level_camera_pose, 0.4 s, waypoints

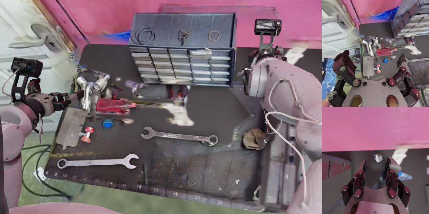R 183 822 543, 13 63 77, 98 1 -18, 54. L -394 668 392, 21 59 78, 97 -2 -24, 121. Camera 871, -16 89 42, 98 18 0
R546706386513563577598501482054 L402667348521559578597498476121

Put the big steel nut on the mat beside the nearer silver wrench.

R549713391513563577598501482055
